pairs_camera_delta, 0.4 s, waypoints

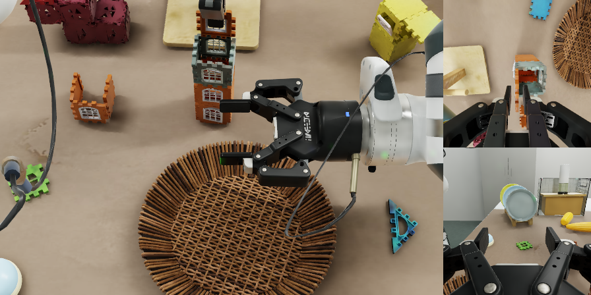R 3 -19 799, -100 1 0, -1 -86 50, 72. L -7 -181 883, 0 52 85, -12 85 -52, 20. Camera 867, 0 -51 -86

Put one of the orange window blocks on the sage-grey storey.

R: position x=+0 y=+0 z=+0 rotation rx=+0.0 ry=-0.1 rz=+0.0 grip=+1 | L: rotation rx=-0.3 ry=-0.3 rz=+0.2 grip=-10
